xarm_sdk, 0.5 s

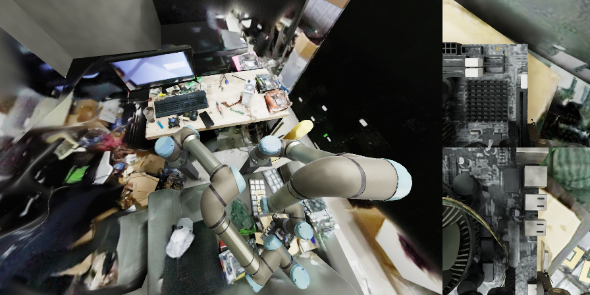R -446 -397 -127, -3 4 -100, 76 65 0, 21. L -600 -336 -123, -1 0 -100, -65 76 1, 10. Camera -294 -4 874, 39 -2 -92, -2 -100 1
right.set_servo_cartesian([-446.4, -396.6, -126.8, 179.8, -2.5, 130.6])
right.set_gripper_position(199)
left.set_servo_cartesian([-599.9, -336.1, -123.0, 179.7, -0.4, -139.7])
left.set_gripper_position(95)

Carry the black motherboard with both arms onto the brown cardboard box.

right.set_servo_cartesian([-447.4, -396.2, -131.2, 179.8, -2.5, 130.6])
right.set_gripper_position(4)
left.set_servo_cartesian([-598.9, -336.1, -129.4, 179.8, -0.2, -139.7])
left.set_gripper_position(0)
